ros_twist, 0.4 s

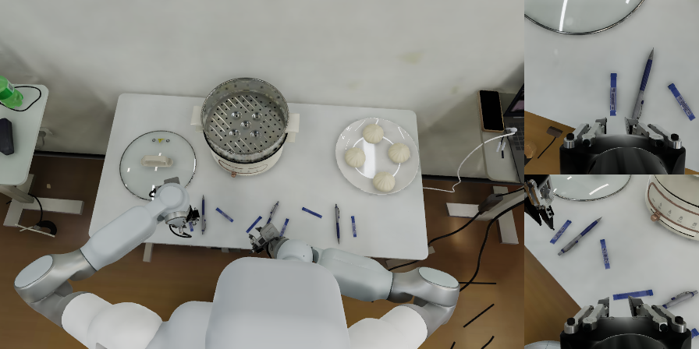R 343 21 85, 40 41 -82, 72 -70 0, 27. L 355 241 64, 0 1 -100, 35 -94 0, 28. Camera 59 -9 1381, 35 1 -93, 7 -100 1

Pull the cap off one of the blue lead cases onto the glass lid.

right_twist: {linear: {x: 0.000, y: 0.000, z: 0.000}, angular: {x: 0.00, y: 0.00, z: 0.00}}
right_gripper: {position: 0.027}
left_twist: {linear: {x: 0.068, y: 0.025, z: -0.047}, angular: {x: -0.01, y: 0.00, z: 0.00}}
left_gripper: {position: 0.027}
